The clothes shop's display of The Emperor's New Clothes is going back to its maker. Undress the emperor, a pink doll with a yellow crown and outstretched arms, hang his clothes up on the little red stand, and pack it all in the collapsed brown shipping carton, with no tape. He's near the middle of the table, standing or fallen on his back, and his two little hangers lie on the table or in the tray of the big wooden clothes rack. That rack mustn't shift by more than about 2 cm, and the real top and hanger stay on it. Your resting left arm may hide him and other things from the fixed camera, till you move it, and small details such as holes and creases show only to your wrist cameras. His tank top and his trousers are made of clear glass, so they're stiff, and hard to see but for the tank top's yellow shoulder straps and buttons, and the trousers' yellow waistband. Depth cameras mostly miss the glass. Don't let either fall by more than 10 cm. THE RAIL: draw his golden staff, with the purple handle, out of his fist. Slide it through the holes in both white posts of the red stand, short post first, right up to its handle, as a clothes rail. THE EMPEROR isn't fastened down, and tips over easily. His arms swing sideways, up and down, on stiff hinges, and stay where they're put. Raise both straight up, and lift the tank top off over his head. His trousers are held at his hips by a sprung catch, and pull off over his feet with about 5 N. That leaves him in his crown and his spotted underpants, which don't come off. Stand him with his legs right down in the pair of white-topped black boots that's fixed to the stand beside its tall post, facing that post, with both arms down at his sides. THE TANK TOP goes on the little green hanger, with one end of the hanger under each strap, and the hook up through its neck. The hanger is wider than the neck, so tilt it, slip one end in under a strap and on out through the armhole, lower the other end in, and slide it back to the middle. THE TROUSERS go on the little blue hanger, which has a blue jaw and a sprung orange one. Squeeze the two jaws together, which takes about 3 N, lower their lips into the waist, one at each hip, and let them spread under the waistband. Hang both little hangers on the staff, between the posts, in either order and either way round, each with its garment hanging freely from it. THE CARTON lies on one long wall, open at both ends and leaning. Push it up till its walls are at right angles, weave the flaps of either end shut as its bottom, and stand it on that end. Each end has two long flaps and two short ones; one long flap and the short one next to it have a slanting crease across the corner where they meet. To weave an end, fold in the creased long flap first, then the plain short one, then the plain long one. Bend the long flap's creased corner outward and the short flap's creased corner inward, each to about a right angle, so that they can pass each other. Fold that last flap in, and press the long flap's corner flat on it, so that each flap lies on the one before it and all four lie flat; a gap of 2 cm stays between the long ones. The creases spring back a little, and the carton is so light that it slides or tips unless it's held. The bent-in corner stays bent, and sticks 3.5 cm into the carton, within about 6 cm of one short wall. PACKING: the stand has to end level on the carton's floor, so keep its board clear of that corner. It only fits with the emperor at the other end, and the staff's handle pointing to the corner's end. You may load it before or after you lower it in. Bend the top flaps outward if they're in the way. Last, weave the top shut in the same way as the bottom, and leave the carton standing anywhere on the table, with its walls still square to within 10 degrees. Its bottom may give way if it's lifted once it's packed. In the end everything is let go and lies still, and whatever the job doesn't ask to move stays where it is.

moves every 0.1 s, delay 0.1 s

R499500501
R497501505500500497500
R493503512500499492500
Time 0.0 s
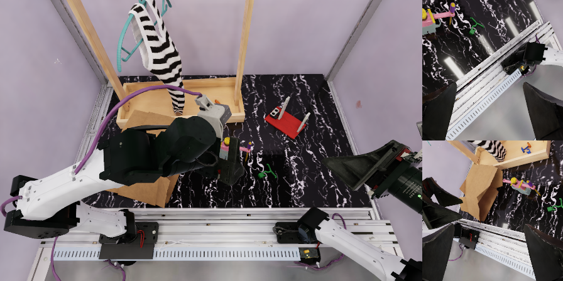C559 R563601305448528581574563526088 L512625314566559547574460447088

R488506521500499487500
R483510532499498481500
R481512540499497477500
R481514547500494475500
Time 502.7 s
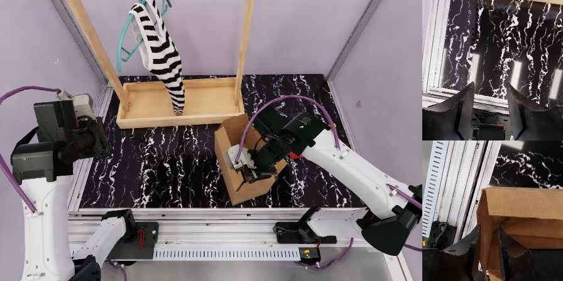C559 R528660314447581475468508594022 L419639335485571569598501521043

R495459500505497524500
R493464501506497521500
R492468502506497518500
R491476503505497513500
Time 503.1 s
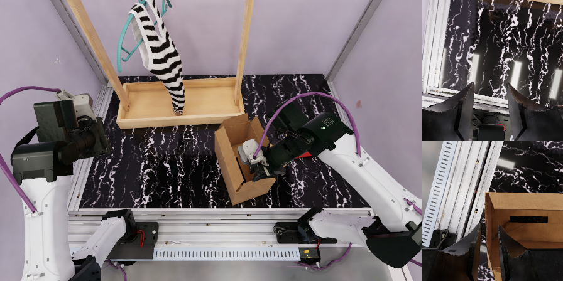C559 R529652313433571477469502595022 L419639335485571569598501520043

R492482506505497510500
R492485507505497508500
R493486508505498507500
R493487508505498506500
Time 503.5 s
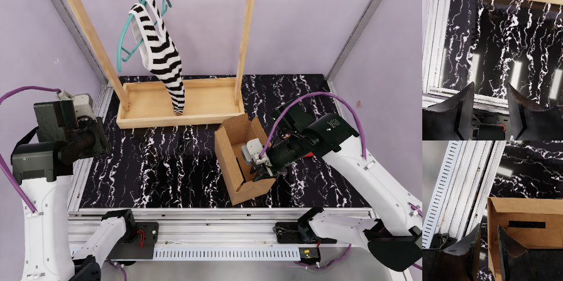C559 R529650312430568476468501595022 L419639335485571569598501520043

R494487509505498506500
R494487509505498506500
R494487509505499506500
R493488509505499506500
R493488509505499506500
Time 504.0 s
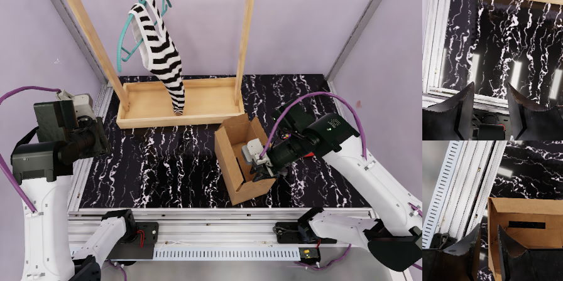C559 R529649312430567475467501594022 L419639335485571569598501520043

R493488509505499506500
R493488509505499506500
R493488509505499506500
R493488509505499506500
R494489509505499506500
R495492508504499505500
R496496506503499503500
R497498504
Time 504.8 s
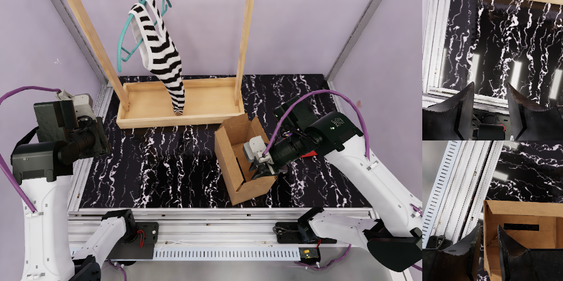C559 R528647313428565477467497594022 L419639335485571569598501520043

R497498504
R497498504
R497498504
R497498504
R497499504
R497499503
R498500503
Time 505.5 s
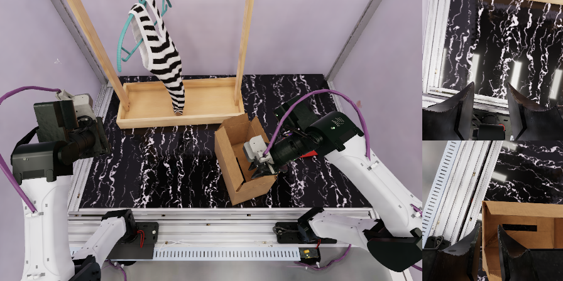C559 R528646313427565477467495594022 L419639335485571569598501520043

R498500503
R498500502
R500499504499502499500
R501499506499504497500
R504497512496510494500
R509497516493515490500
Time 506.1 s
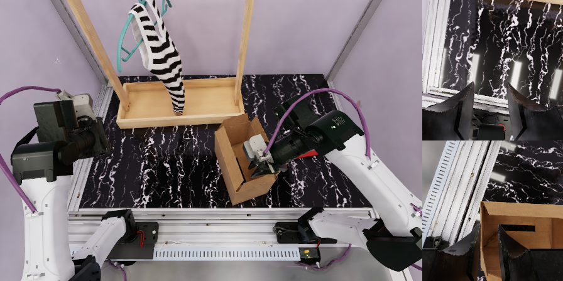C559 R527645314427565478467495594022 L419639335485571569598501520043

R514499520491521486500
R518503519489524483500
R521506517488525481500
R522507517488527481500
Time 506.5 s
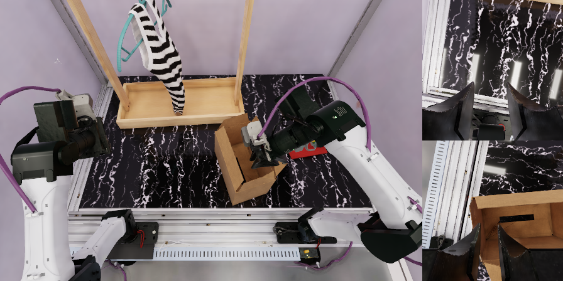C559 R529643320429569485481502598022 L419639335485571569598501520043

R523507518488528481500
R524508518489528482500
R524508518489529482505
R524508518490529483505
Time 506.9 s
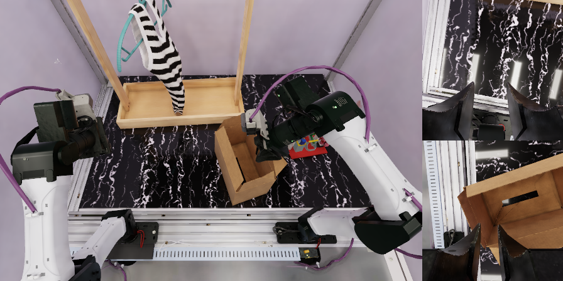C559 R533643326436576494504512599023 L419639335485571569598501520043

R525508518490530483500
R525507518491530483500
R525507517491530484500
R525507517492530484500
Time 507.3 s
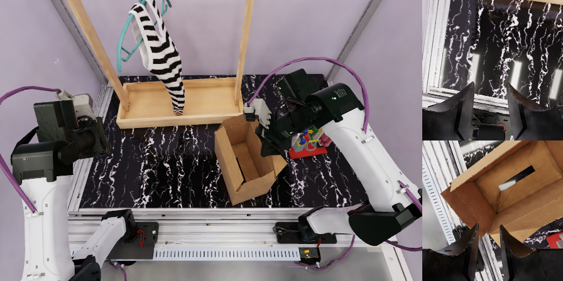C559 R537644331445583502530517594027 L419639335485571569598501520043

R526507517492531485500
R526507517493531485500
R526507517494531485500
R526507516494531485500
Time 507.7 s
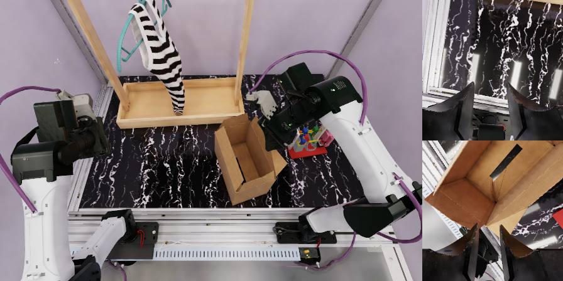C559 R542645337455589509554519582027 L419639335485571569598501520043

R526507517495531486500
R527507517495532486500
R527507517496532486505
R527507517497532486505
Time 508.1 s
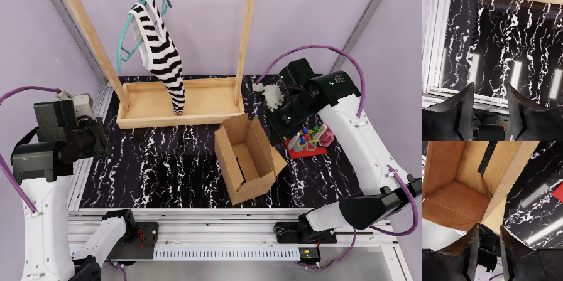C559 R547646341466593515574517565028 L419639335485571569598501520043

R527507517498532487505
R528507517498532487500
R529507517499533487500
R528507518500533487500
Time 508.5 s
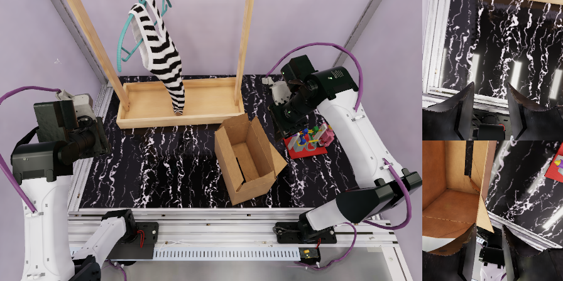C559 R552647345477595519588513545033 L419639335485571569598501520043

R529507517501533487500
R529507518502532487500
R530507519503532487500
R530507521503532487500
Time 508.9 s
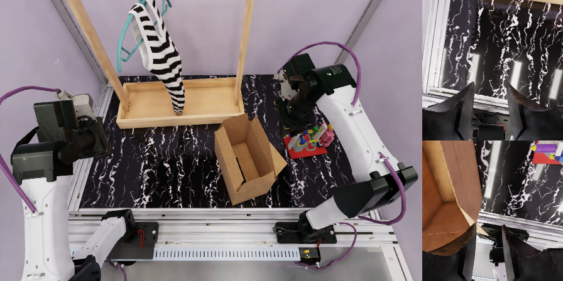C559 R558650350491597522598505517033 L419639335485571569598501520043

R531507522505533486500
R531507523506533486500
R532507522507532486505
R533507522508532486505
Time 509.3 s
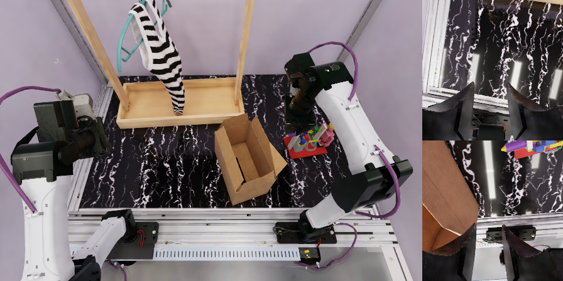C559 R563652354503597522600498494033 L419639335485571569598501520043

R534508522508532486500
R534509522509532486500
R535511522509532485500
R536512521509532485500
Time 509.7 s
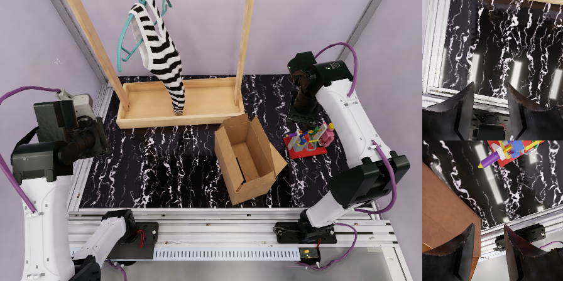C559 R570653359516596524594492468037 L419639335485571569598501520043

R538513519509532485500
R539515518509532484500
R540515517509531484500
R540514517510531483500
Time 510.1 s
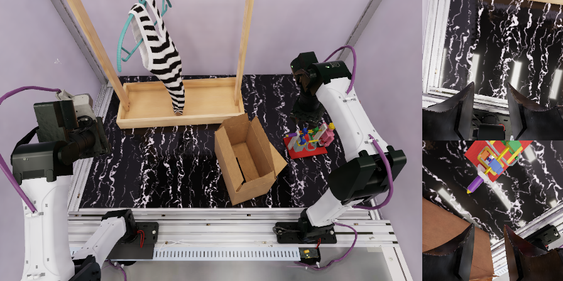C559 R578656365531592525580489441037 L419639335485571569598501520043

R541514516511530483500
R542514515511530482500
R543513514512530482500
R544513515513530482500
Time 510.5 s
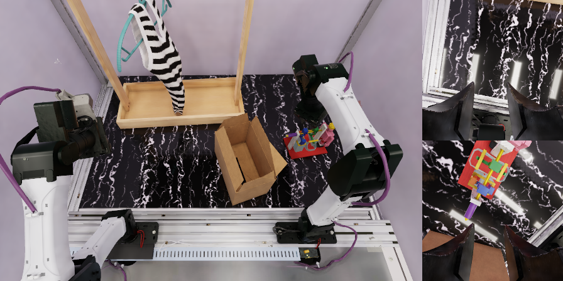C559 R584659368542588523564489424037 L419639335485571569598501520043

R543513513513528482500
R541512511512525482500
R536510509510522483500
R533509507509518484500
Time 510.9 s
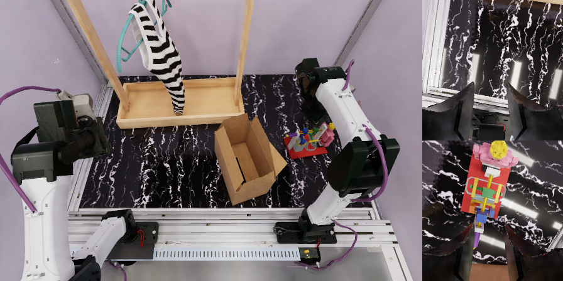C559 R593663373555581519542493409037 L419639335485571569598501520043

R530508505507516485500
R527507502506513486500
R526505502505512486500
R524505500504511486500
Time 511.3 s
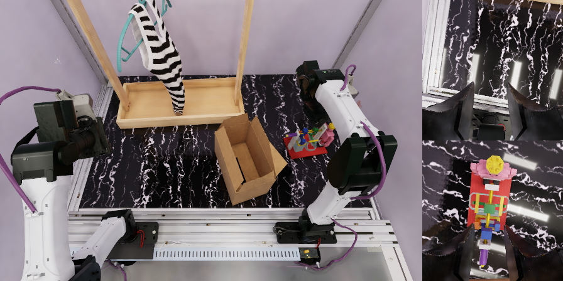C559 R597666375561577518530498405037 L419639335485571569598501520043

R522504499503509487500
R522505498502509488500
R522505498502509488500
R521504498501508488500
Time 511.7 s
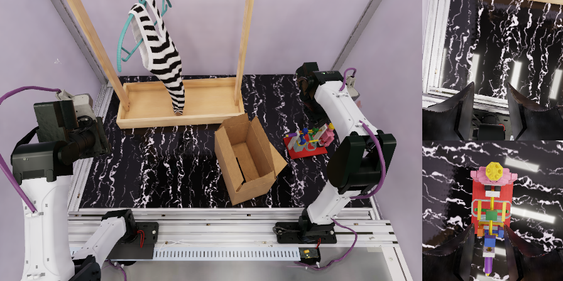C559 R599667376564575517525501403037 L419639335485571569598501520043

R519504497500507488500
R517503496499505489500
R516501495499504489500
R516501494499504490500
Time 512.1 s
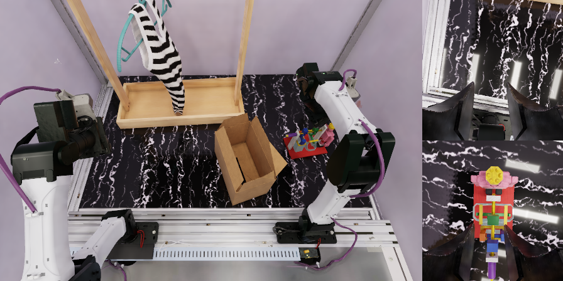C559 R601667377565574516522502402037 L419639335485571569598501520043

R516501494499504490500
R516500494499504490500
R515500494499504490500
R515500494499504490500
R515500494499504490500
R515500494499504490500
R515500494499504490500
R515499494499504490500
R515500494498504490500
R515500494498503490500
R515499494498503490500
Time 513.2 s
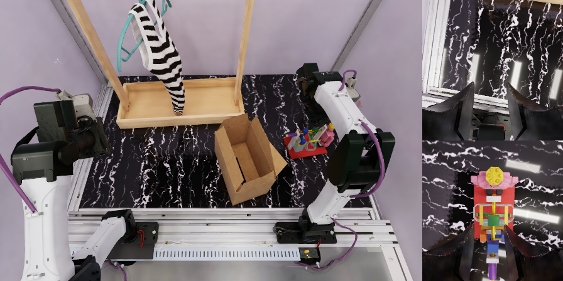C559 R601668377565574516521503402037 L419639335485571569598501520043

R515500494498503490500
R515500494498503490500
R515500494498503490500
R515500494498503490500
R515500494498503490500
R514499495499503490500
R512498496500503492500
R510497498500502494500
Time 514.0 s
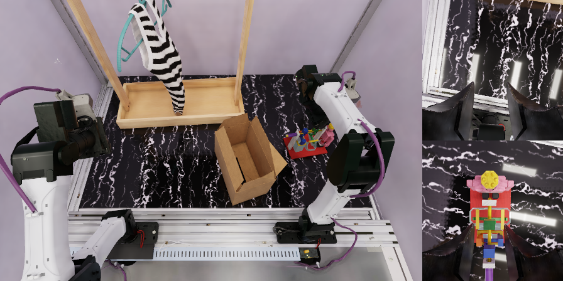C559 R602668376568572515521501402037 L419639335485571569598501520043

R508497499500502495500
R507496500501502495500
R506497500500501495500
R505497500500501496500
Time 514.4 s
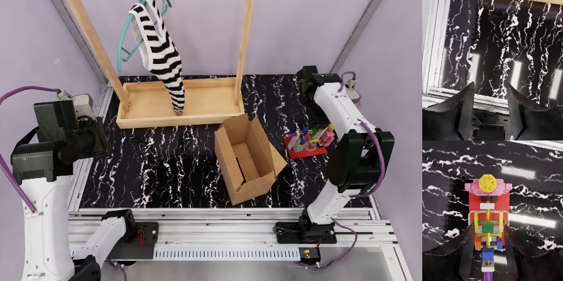C559 R603668375569571514520500402037 L419639335485571569598501520043

R505497500500501496500
R505497500500501496500
R505497500500501496500
R505497500500501496500
R505497500500501496500
R504497500500501497500
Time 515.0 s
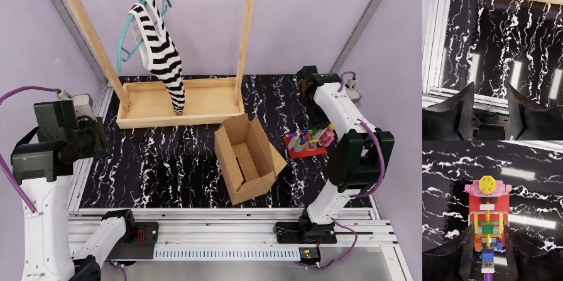C559 R604668375570570514519500402037 L419639335485571569598501520043

R502498500
R501498500
R501498500
R500498499
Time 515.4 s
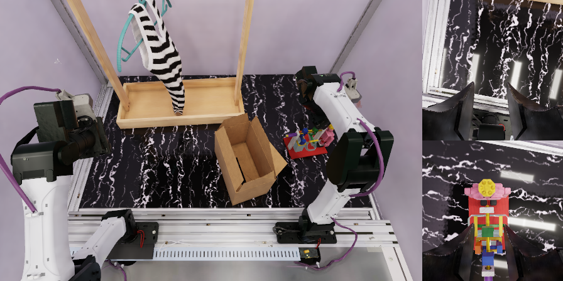C559 R605668375572568513518500402037 L419639335485571569598501520043

R500498499
R500498499
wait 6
R500498501
hold
hold
hold
hold
R500498501
hold
hold
R502502501
R504506501
R507511501
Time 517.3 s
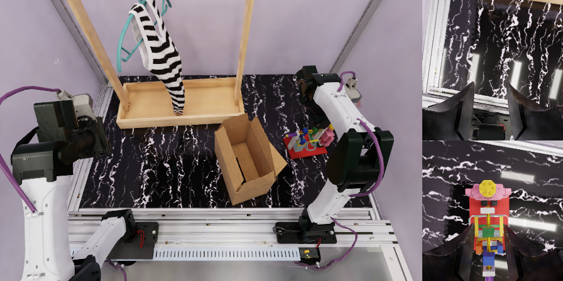C559 R605668376572568513518500402037 L419639335485571569598501520043

R510516500
R511520500
R510520500
R507515501
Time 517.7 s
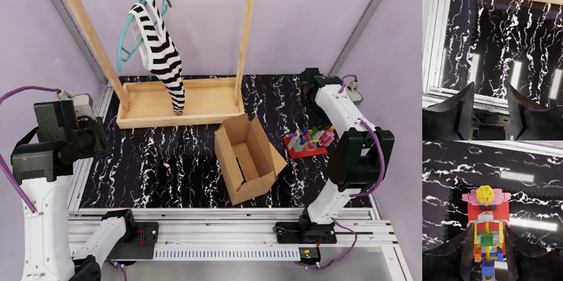C559 R608671376572568512516500401037 L419639335485571569598501520043

R505513502
R504513501
R504513501
R504513500
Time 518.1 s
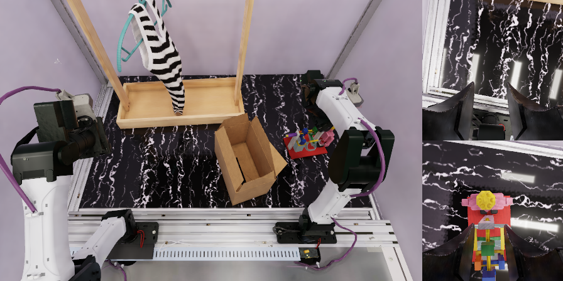C559 R609673376572568512516501401037 L419639335485571569598501520043

R504512500
R504513499
R503512499
R502510499
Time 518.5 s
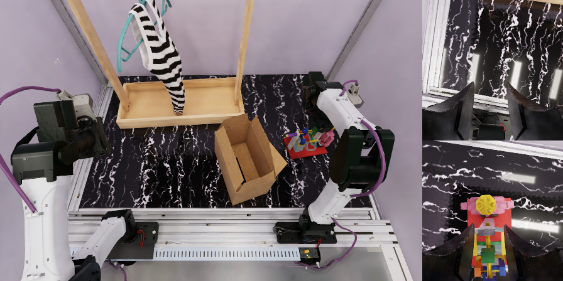C559 R611675377573568513516501401037 L419639335485571569598501520043

R500508499
R499508498
R499508498
R499508497
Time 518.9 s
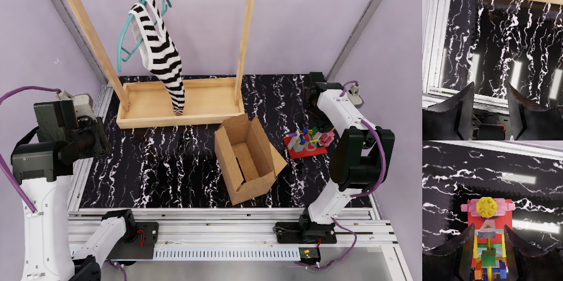C559 R611676377573567513517501401037 L419639335485571569598501520043

R499508497
R499508497
R499508497
R499508497
R499506498
R499502500
hold
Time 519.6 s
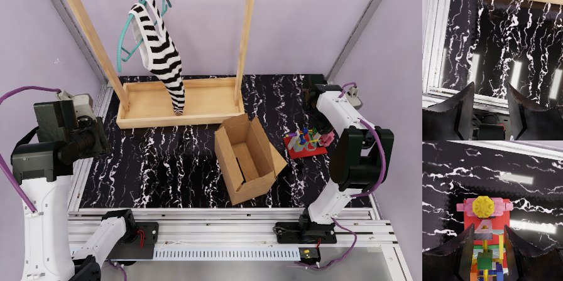C559 R611678376573568512518499402037 L419639335485571569598501520043

hold
hold
R499500500501500501463
R499500500501500501463
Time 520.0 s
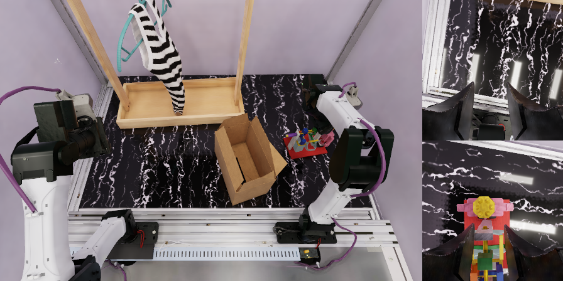C559 R611678376573567513518499402031 L419639335485571569598501520043

R499500500501500501476
R499500500501500501481
R498500500501500501481
R499500500501500501481
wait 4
R499494500
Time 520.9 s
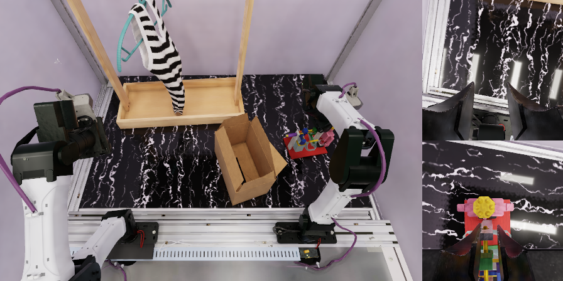C559 R612677376573567513518499402021 L419639335485571569598501520043

R499488500
R500479500
R500470500500499500490
R500458500500495500490
R501449501501492498490
R501444500502487498490
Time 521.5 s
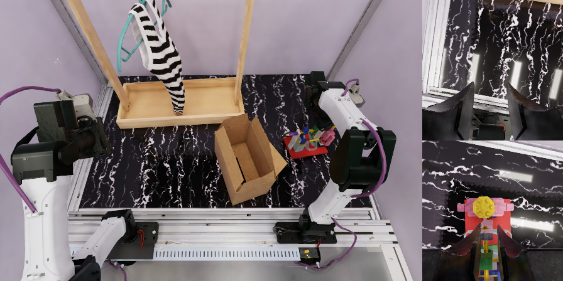C559 R611674376571569513520498402020 L419639335485571569598501520043

R500439498502483498490
R500437498503480498490
R499438499503478497490
R499440500502477497490
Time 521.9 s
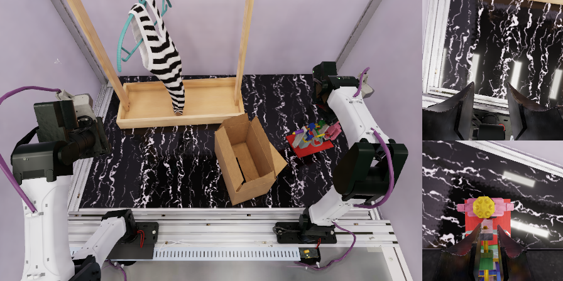C559 R611662375568570523534498406020 L419639335485571569598501520043

R498441502503477497490
R497439504504476498490
R497437503504476498490
R496433502504477498490
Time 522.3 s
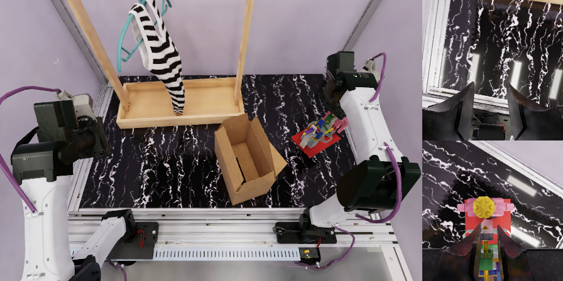C559 R610649374561570537553497416020 L419639335485571569598501520043

R495431501504477498490
R493432499504477499490
R493435497503477499490
R486444496501477499490
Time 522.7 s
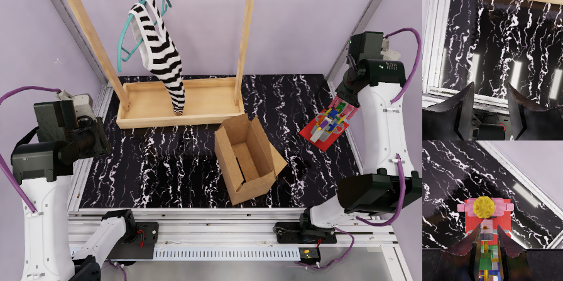C559 R609631374552569550570500428020 L419639335485571569598501520043

R480453498500476499490
R466472499499477499490
R456486499498478500490
R462493500499483500490
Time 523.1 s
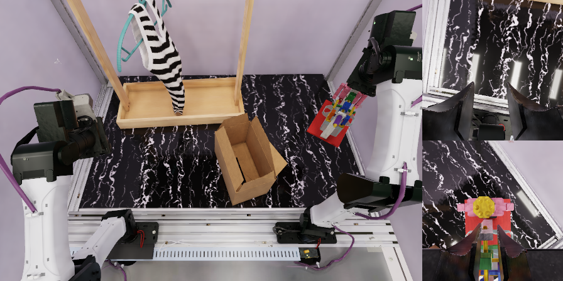C559 R605618372542568560582499443020 L419639335485571569598501520043

R459490500502484500490
R460487499505485500490
R468485500507488500490
R462485498507487500490
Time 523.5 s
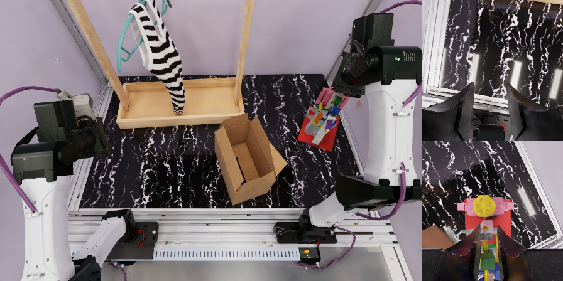C559 R592620371531572562590497457020 L419639335485571569598501520043

R461484498507487500490
R467485500507490500490
R462487499506488500490
R463488498506489501490
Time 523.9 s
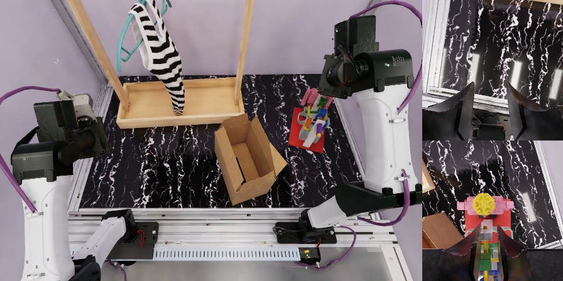C559 R581619369522572566595498470020 L419639335485571569598501520043

R470488498506491501490
R465487497506490501490
R463487496507490502490
R469486497507492502490
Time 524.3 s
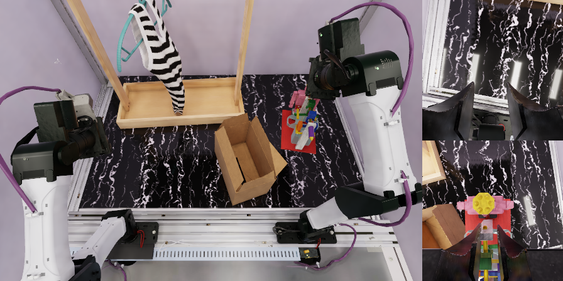C559 R571620368515572568598497482020 L419639335485571569598501520043

R463486497507490502490
R462485497507490503490
R469485499507493503490
R463485498507491503490
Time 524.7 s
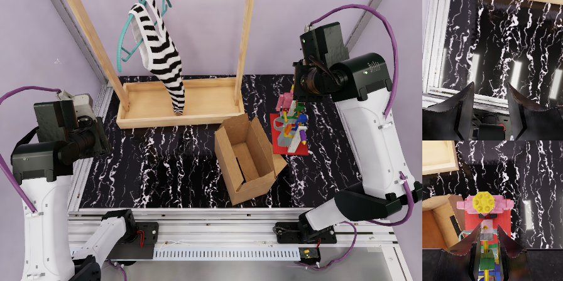C559 R560620365506572569600497495020 L419639335485571569598501520043

R462485499507491504490
R468485501507493504490
R463485501506492504490
R462485503506492505490
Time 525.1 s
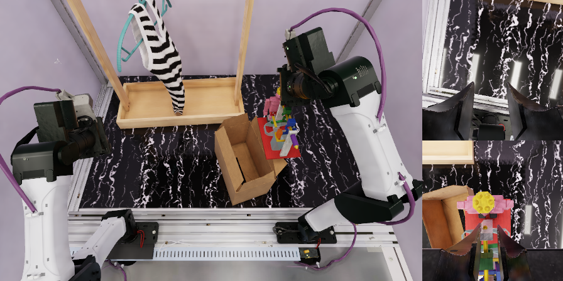C559 R551620362498572569600496507020 L419639335485571569598501520043

R457486503506491505490
R457487501506491505490
R464486503506493505490
R469484504506495506490
